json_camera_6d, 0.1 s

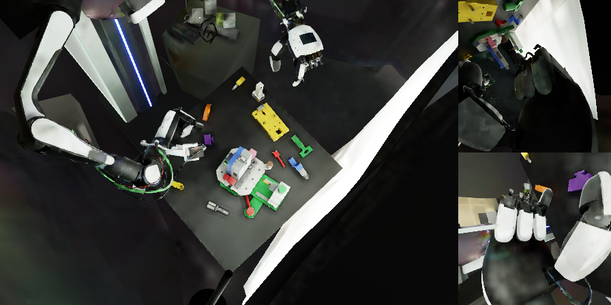R -88 -51 1240, 51 17 85, 12 96 -27, 48, tips 35 111 71, 39 38 77, 22 74 5, 36 74 -9, 47 74 -25. L 172 -233 1207, -58 78 26, 67 63 -40, 59, tips 43 -115 77, 41 -30 81, 28 -73 16, 41 -70 3, 56 -67 -11. Camera 1244, 0 -27 -96
{"right": {"position": [-0.088, -0.051, 1.240], "rotation": [0.854, -0.238, -0.462, 0.123, 0.956, -0.267], "gripper": 0.048, "thumb": [0.035, 0.111, 0.071], "index": [0.039, 0.038, 0.077], "middle": [0.022, 0.074, 0.005], "ring": [0.036, 0.074, -0.009], "little": [0.047, 0.074, -0.025]}, "left": {"position": [0.172, -0.233, 1.207], "rotation": [0.472, 0.058, 0.880, 0.667, 0.629, -0.399], "gripper": 0.059, "thumb": [0.043, -0.115, 0.077], "index": [0.041, -0.030, 0.081], "middle": [0.028, -0.073, 0.016], "ring": [0.041, -0.070, 0.003], "little": [0.056, -0.067, -0.011]}}

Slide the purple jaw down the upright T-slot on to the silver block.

{"right": {"position": [-0.082, -0.044, 1.259], "rotation": [0.861, -0.235, -0.451, 0.117, 0.955, -0.274], "gripper": 0.054, "thumb": [0.035, 0.111, 0.071], "index": [0.039, 0.038, 0.077], "middle": [0.022, 0.074, 0.005], "ring": [0.036, 0.074, -0.009], "little": [0.047, 0.074, -0.025]}, "left": {"position": [0.171, -0.232, 1.207], "rotation": [0.471, 0.057, 0.880, 0.668, 0.629, -0.398], "gripper": 0.062, "thumb": [0.043, -0.114, 0.077], "index": [0.041, -0.030, 0.081], "middle": [0.028, -0.073, 0.016], "ring": [0.041, -0.070, 0.003], "little": [0.056, -0.067, -0.011]}}
